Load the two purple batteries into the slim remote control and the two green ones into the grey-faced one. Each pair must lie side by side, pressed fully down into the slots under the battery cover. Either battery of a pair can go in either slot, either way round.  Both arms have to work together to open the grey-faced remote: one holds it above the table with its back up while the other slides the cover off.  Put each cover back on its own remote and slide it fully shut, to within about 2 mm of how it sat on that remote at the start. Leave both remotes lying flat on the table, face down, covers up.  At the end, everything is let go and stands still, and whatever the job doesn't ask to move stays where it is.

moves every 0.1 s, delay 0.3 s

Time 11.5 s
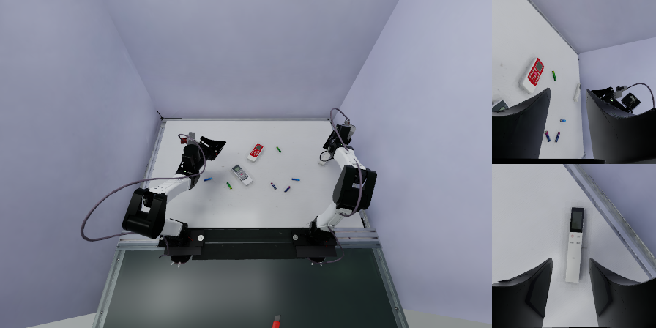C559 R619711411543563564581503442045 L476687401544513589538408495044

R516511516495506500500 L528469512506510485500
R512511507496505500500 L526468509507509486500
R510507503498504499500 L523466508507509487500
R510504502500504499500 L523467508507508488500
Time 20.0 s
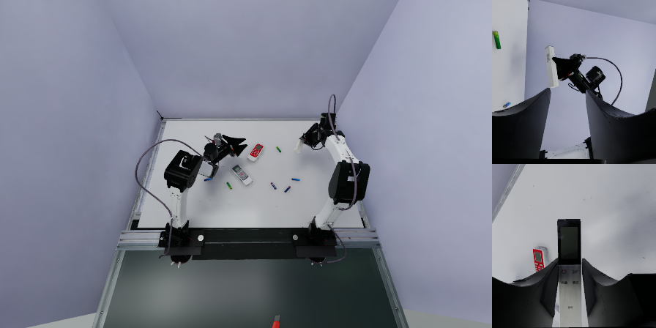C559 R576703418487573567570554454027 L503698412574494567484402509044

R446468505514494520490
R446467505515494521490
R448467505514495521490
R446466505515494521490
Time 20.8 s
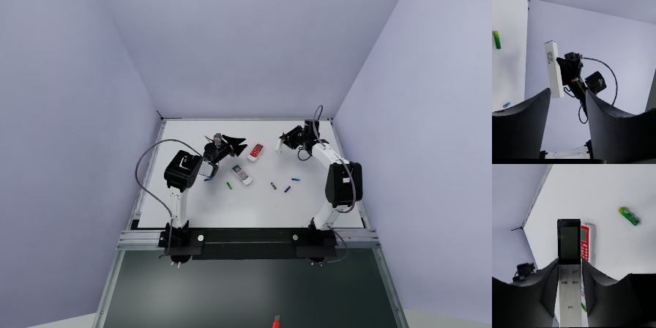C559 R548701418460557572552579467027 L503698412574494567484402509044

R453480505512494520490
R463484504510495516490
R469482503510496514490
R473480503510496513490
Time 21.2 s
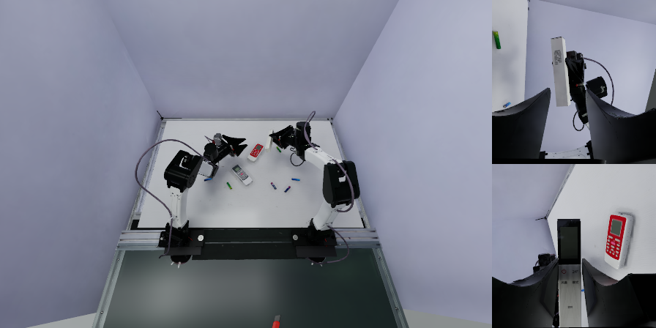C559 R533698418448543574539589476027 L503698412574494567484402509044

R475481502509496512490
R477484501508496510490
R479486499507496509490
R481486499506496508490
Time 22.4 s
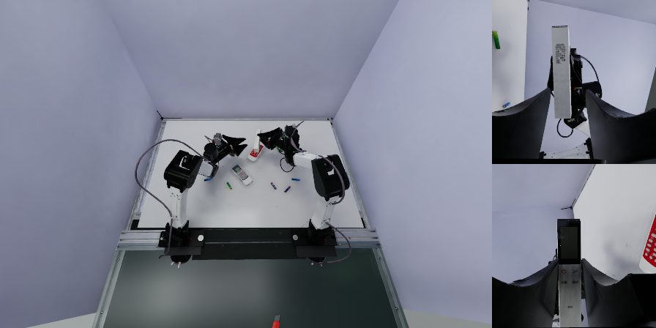C559 R519698419438525574521597485027 L503698412574494567484402509044

R493488499504498503490
R493489498504498503490
R495492498503498502490
R497495499
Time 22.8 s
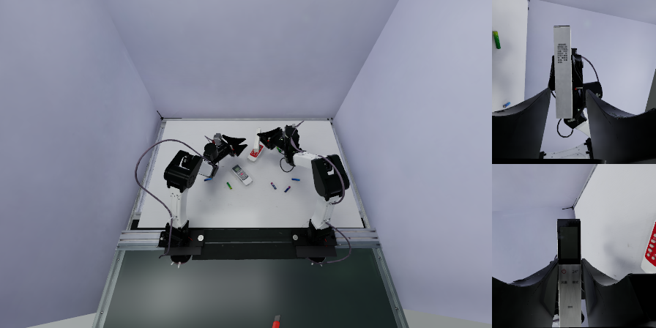C559 R518697420438524575520597486027 L503698412574494567484402509044

hold
hold
hold
hold
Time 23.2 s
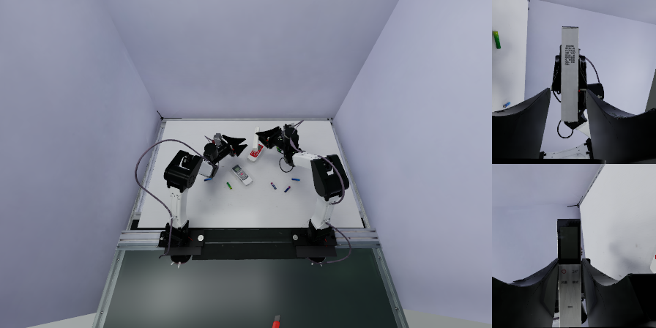C559 R517695419436520574518598489027 L503698412574494567484402509044

L505499500500502500500
L511498499
L516496499500504500500
L518494500501505500500
L513492503502504499500
L511491505503503499500
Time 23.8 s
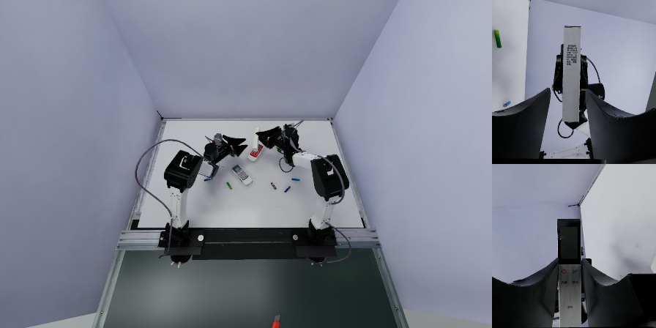C559 R517695419436519574518598490027 L504698411575495566484402510044

L511494504502504499500
L511496503501504499500
L512497502501504499500
L512500502
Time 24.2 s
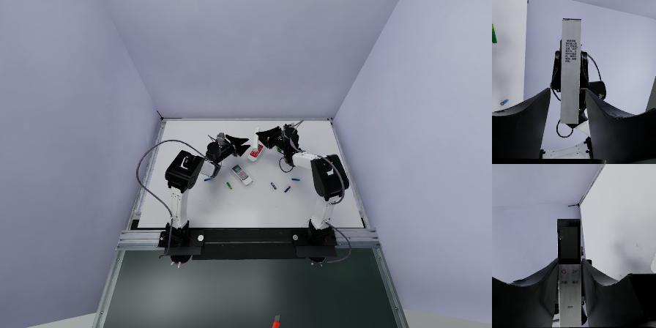C559 R517695419436520574518598490027 L507697411576494564484402510044

L512501502
L511501503
L508502504
L506502505
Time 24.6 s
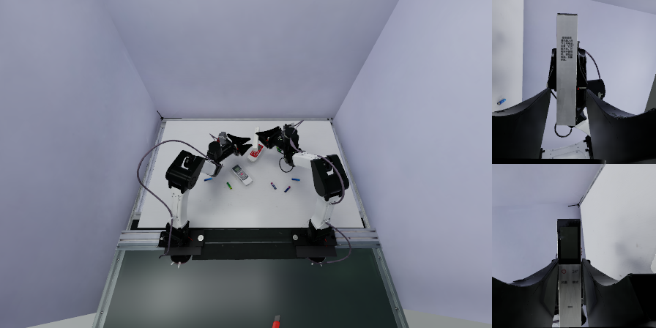C559 R517695419436520574518598490027 L510695410578493563484402509044

L505502506
L504502506
L504502506
L504502506
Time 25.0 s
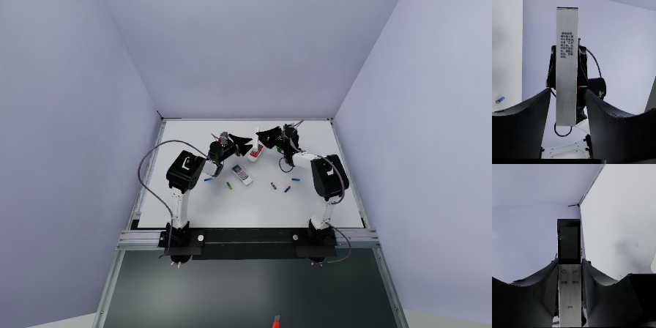C559 R517695419436520574518598490027 L511695409579493562484402510044

L504503506
L502507503
L501508502
L500505500
hold
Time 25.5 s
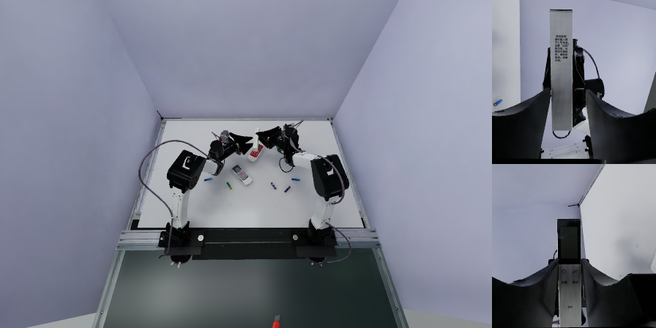C559 R517695419436520574518598490027 L512694411579492561484402508044

hold
hold
L500499500500500500460
L500499500500500500460
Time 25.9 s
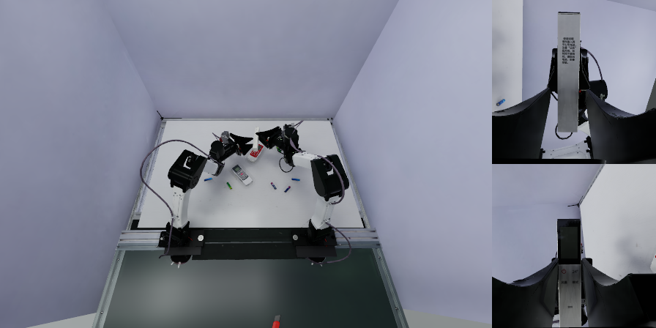C559 R517695419436520574518598489027 L512696411579493561484402509044

L500499500500500500469
L500499500500500500474
L500499500500500500474
L500499500500500500474
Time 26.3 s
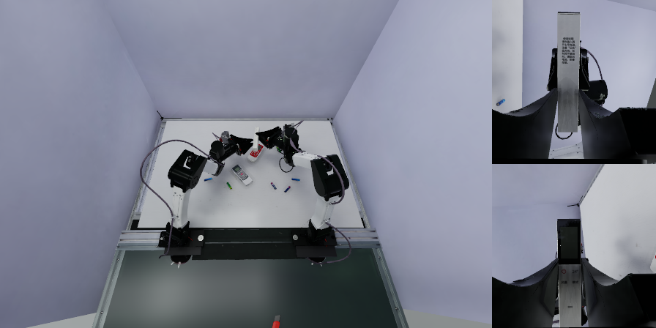C559 R517695419436520574518598489027 L512696411579493561484402509026

R500500500500500500518
R500500500500500500518
R500500500500500500517
L500498500
L500497500
L500497500
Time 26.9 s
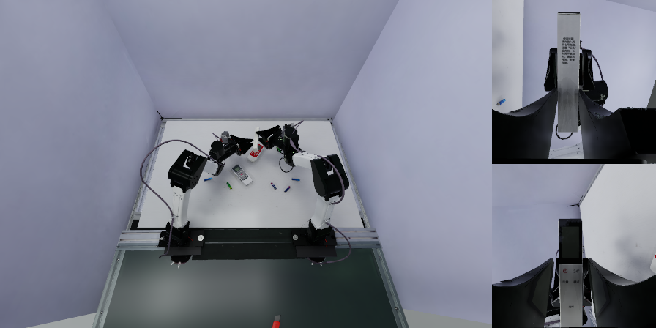C559 R517695419436520574518598489042 L513696411579494561485402510026

L500497500
L500497500
L500497500
L500497500
L500497500
L500497500
L500497500
R507499501 L494501492506504504490
R515498501 L489505485512507509490
R524496500 L485508477517511514490
R531495498500501499500 L482511470520513517490
R526496484506496496500 L480510467522514518490
R517496470512490493500 L481509464523515518490
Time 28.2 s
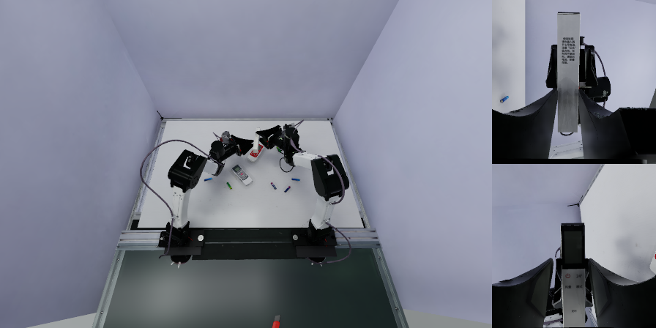C559 R518695419435520574518598489043 L513697409581494558488401507026

R502494458518484490500 L483510462523516519490
R492490456523481490500 L483513462522517520490
R488488457527480489500 L482516463521517520490
R488489457528480489500 L481518463520516520490
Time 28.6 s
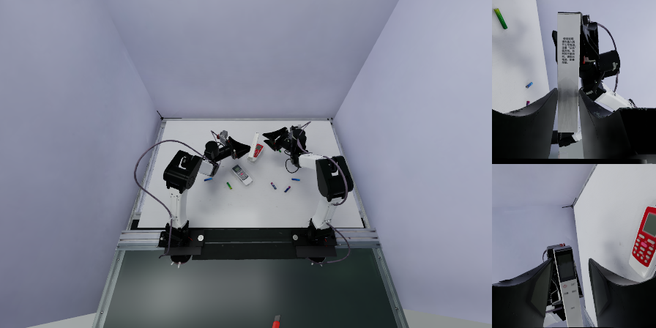C559 R526698416435522573522597490043 L508699402588497547502401490026

R487490458528481489500 L480521462519516520490
R487491457528481489500 L480523461518516520490
R485492457528481489500 L480523462518516520490
R484493456528480489500 L479525461517516520490
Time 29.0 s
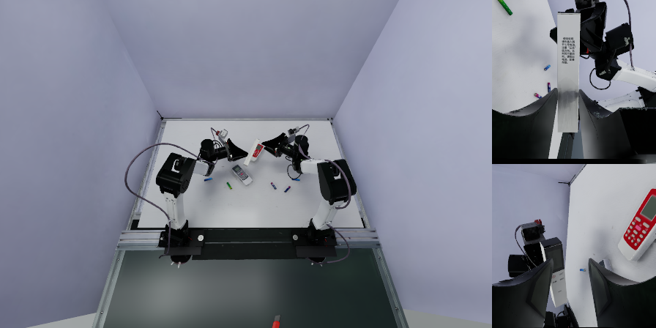C559 R525701405425518564532594511043 L505700393594504534515407468026

R484495456528480489500 L478526460517517520490
R484497456528480489500 L477528459516517521490
R484499456527481490500 L478529457515517520490
R484501457527481490500 L479527456515518520490
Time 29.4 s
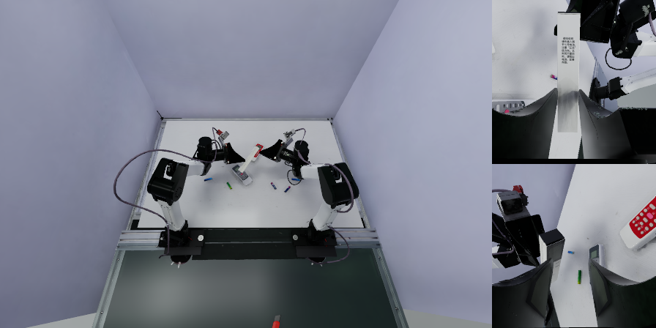C559 R522702394417514553537585536043 L502702385596514523525419446026

R485502457526481490500 L479524456515518519490
R485503458526481489500 L478521458516518519490
R486504457526481489500 L479518460517518518490
R486508456524482488500 L481517461517518518490
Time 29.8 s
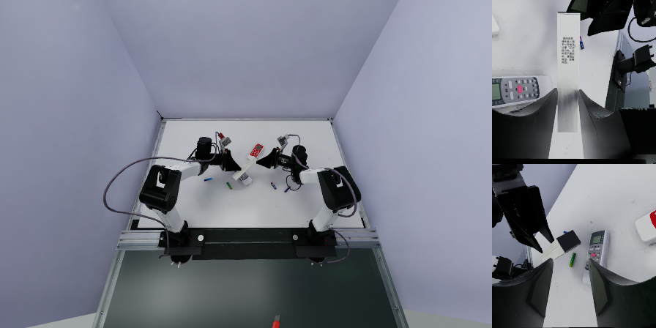C559 R517704383409513541537571560043 L497708376594530514531436430026

R487514455522482488500 L481518461517518518490
R488517455520483487500 L480518461517517519490
R488519456520483487500 L479519461517517519490
R489520456519483487500 L478522459516517519490
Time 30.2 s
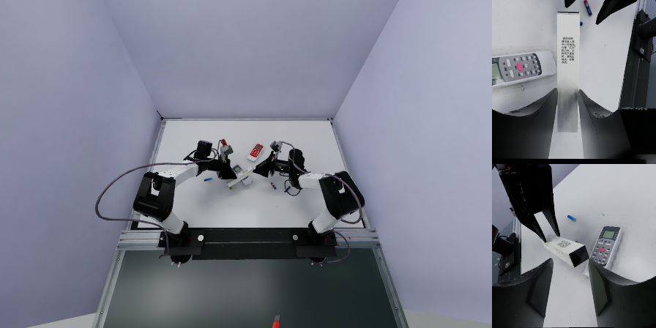C559 R513705372405513527530549581043 L492712367590543507529455416026

R489522457519483487500 L477527457514516520490
R489524457519483487500 L476531456513516520490
R490525460518485487500 L477532459511515519490
R492523465516487489500 L479530464510514516490
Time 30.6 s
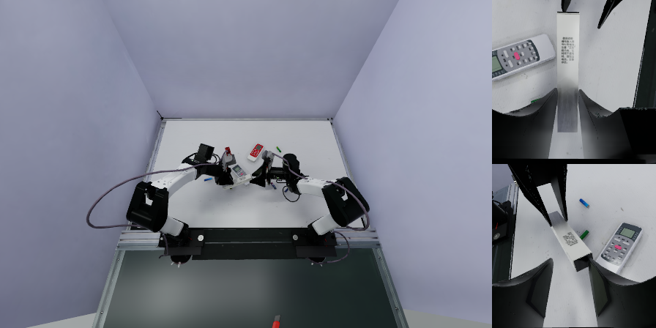C559 R508708361403520514520528594043 L488713360582556506522479405026

R496521472513490490500 L481528469508512514490
R501519481509494492500 L483525475504508512490
R503519487506497494500 L486524479501506509490
R504518490503498496500 L487524482499504507490
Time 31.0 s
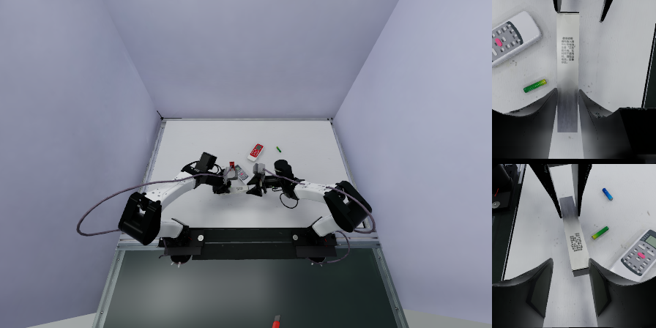C559 R503713350404528502505509600043 L485718352573568506511497401026

R503517491502499497500 L488525483497504506490
R502515493501499497500 L491523485498503505490
R501515494 L493520487498504503490
R500514494501499499500 L494521486498503503490
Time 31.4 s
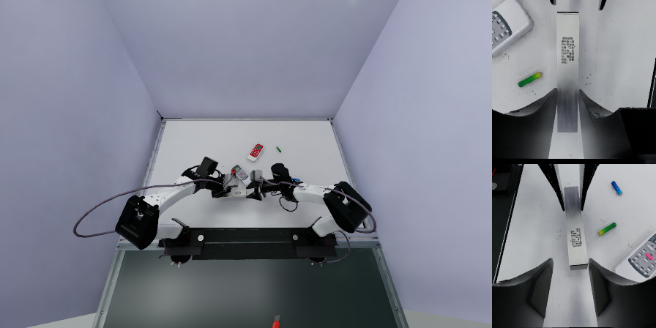C559 R503717347405532500501501600043 L482722349569572506506503400026

R500514494502499499500 L493522486498503503490
R501511494 L493520486497503503490
R501506495 L494517487497503503490
R501503497 L494514488496503503490
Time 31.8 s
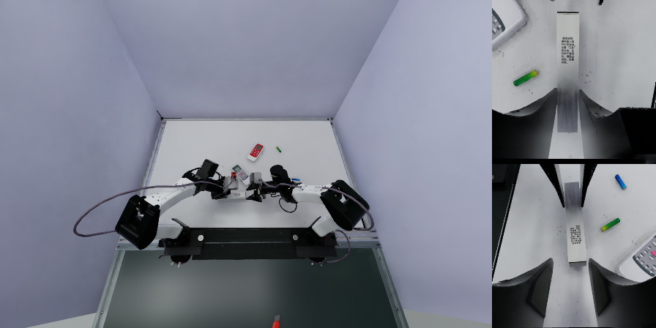C559 R503721346406534500500501600043 L482725348567573507505505400026

R501503496 L494514488496503503490
R501504496 L493514487495502503490
R501504495 L493514487495502503490
R501503496 L494513487495502502490
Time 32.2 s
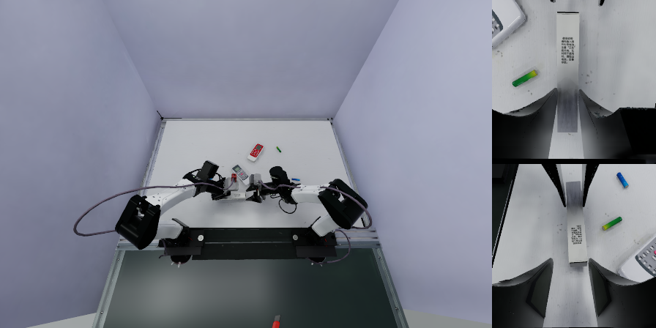C559 R503722346406534500500499600043 L482726348567574508505506400026

R501502497 L495509490496502502490
L498505493497501501490
L499501495
L500500496
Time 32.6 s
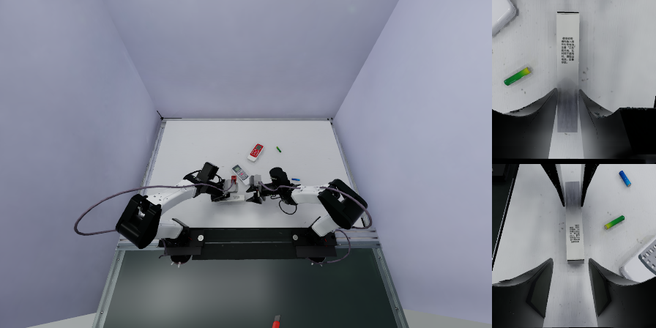C559 R503723345406535500499499600043 L480729346566575506503505400026

L500500496
L500500497
L501500498
hold
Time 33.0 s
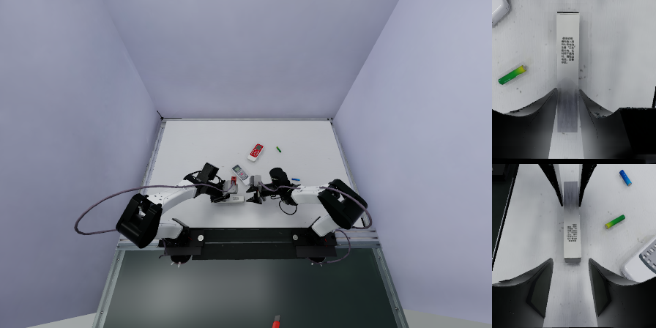C559 R503723345406535500499499600043 L480730346565576504503503400026

hold
hold
hold
hold
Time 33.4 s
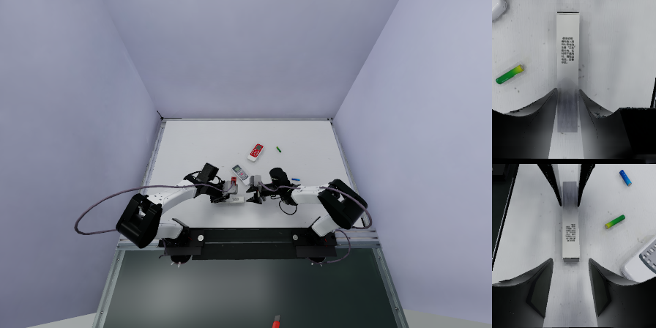C559 R503723345406535500499499600043 L480730345565576504503503400026

hold
R497505500 L499502501500500498490
R495511500 L498505502499499497490
R493516500499499500500 L498506503499499496490
R492519500 L499505506501499496490
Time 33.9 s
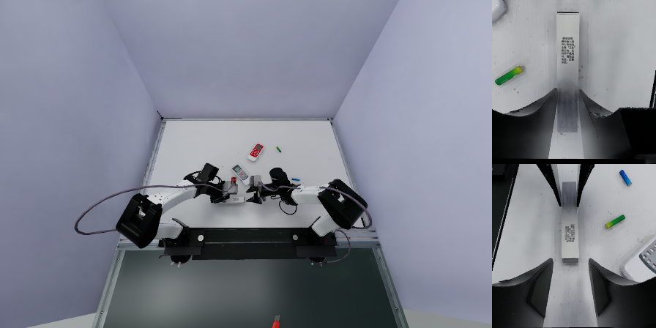C559 R503723345406535500499499600043 L480730345565576503502502400026

R492516501 L501503508502499496490
R491511501 L501503508503500498490
R493506502 L500502508503499499490
R495506503 L499502508
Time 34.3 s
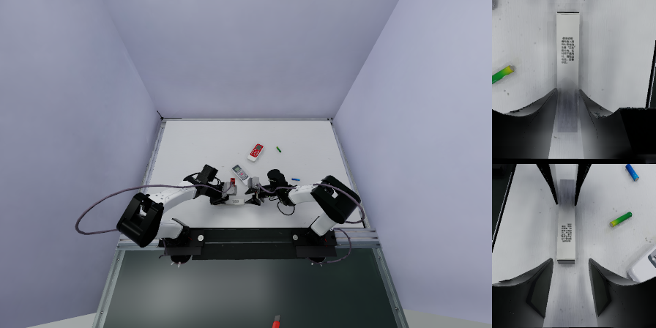C559 R501728344407535498498500600043 L480732343567574500502499400026

R496507503 L498502507
R497507502 L498502507
R497508501 L497502507
R498507501 L497502507
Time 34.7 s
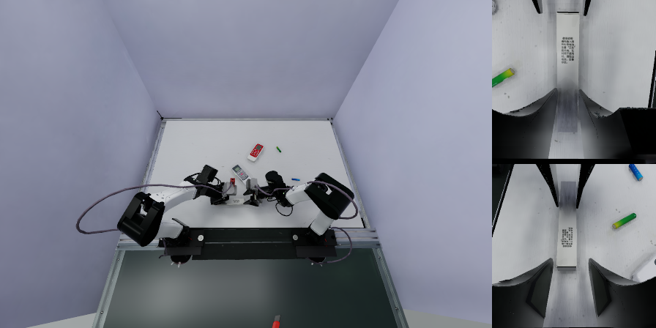C559 R500730344406535498498499600043 L480732343568573501502499400026

R499508501 L497501506
R500508501 L498501505
R500506501 L498501504
R500505501 L498501503
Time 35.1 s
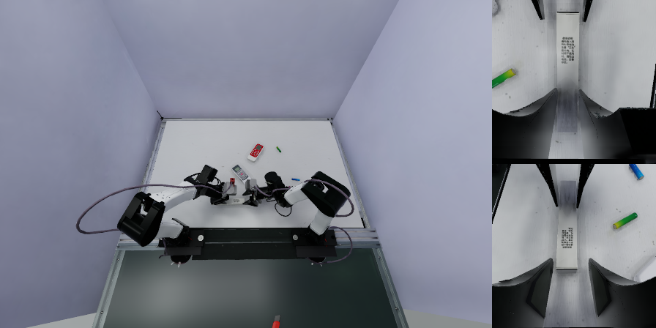C559 R499732344406534498498499600043 L480732344569573501502500400026

R500504501 L498501502
R500504501 L498501501
R500504501
R500503501
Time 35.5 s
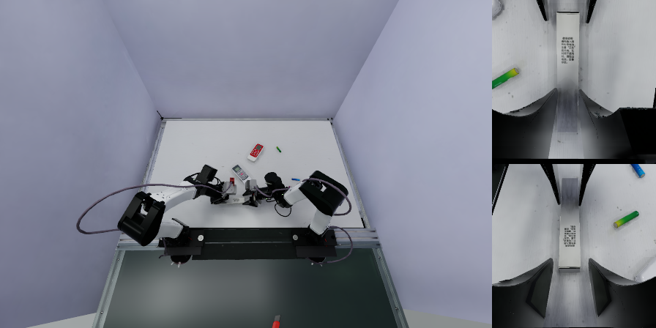C559 R499733344406534498498498600043 L480732345569572502502501400026

R500503500
hold
hold
hold
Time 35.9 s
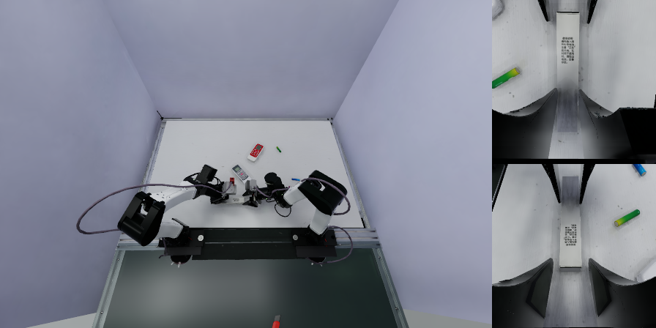C559 R499733344406534498498499600043 L480732345569572503502501400026

R501502501
R502504502501500501500
R503505502
R504505501
R503502500
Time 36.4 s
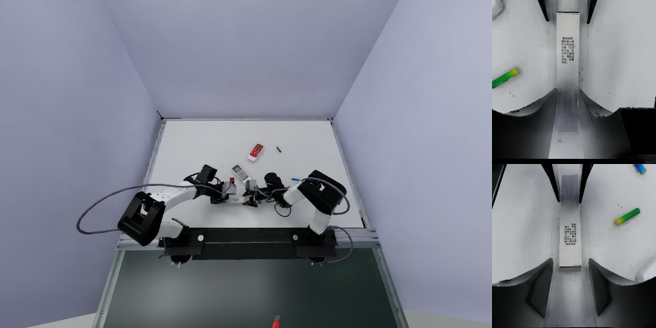C559 R499734344406535499498500600043 L480732345569573503503501400026

R502500501
R501500501
hold
R502501501
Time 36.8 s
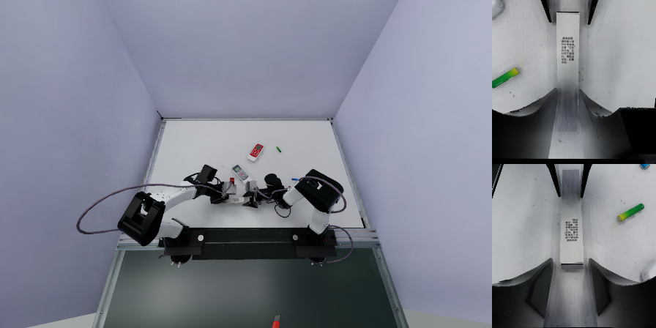C559 R499736344406535499498500600043 L480732345569573503503501400026

R502500501
R502500501
R502500500
hold
